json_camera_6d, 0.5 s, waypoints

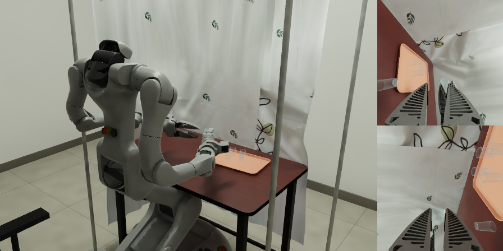R 118 40 1965, 13 -34 93, 2 94 34, 32. L 42 34 2010, 97 20 -10, 11 -82 -56, 46. Camera 890, 0 -94 -34
{"right": {"position": [0.118, 0.040, 1.965], "rotation": [0.992, 0.027, -0.125, 0.017, 0.941, 0.338], "gripper": 0.032}, "left": {"position": [0.042, 0.034, 2.010], "rotation": [0.192, -0.539, 0.820, 0.114, -0.818, -0.565], "gripper": 0.046}}

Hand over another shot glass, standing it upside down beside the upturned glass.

{"right": {"position": [0.114, 0.044, 1.966], "rotation": [0.992, 0.041, -0.123, 0.004, 0.939, 0.343], "gripper": 0.031}, "left": {"position": [0.084, 0.031, 1.996], "rotation": [0.124, -0.337, 0.933, -0.001, -0.941, -0.340], "gripper": 0.048}}
